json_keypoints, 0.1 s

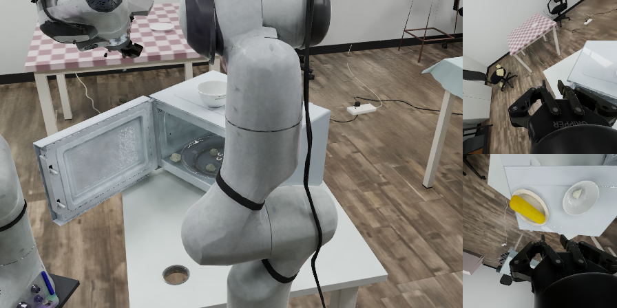R 590 -93 429, 27 -27 -92, 41 90 -15, 44. L 481 235 420, 71 37 -59, 15 -91 -39, 35. Camera -612 -411 852, 82 25 -52, 30 -95 0
{"right": {"points": [557.5, -60.1, 540.3, 576.8, -121.6, 434.1, 603.0, -63.8, 424.8]}, "left": {"points": [395.1, 190.3, 491.4, 485.0, 210.3, 409.7, 476.6, 260.2, 431.2]}}

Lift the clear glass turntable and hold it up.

{"right": {"points": [562.2, -58.9, 541.3, 578.7, -118.2, 433.4, 603.6, -59.9, 424.2]}, "left": {"points": [390.4, 159.9, 456.6, 481.6, 177.2, 375.6, 479.4, 225.7, 402.5]}}
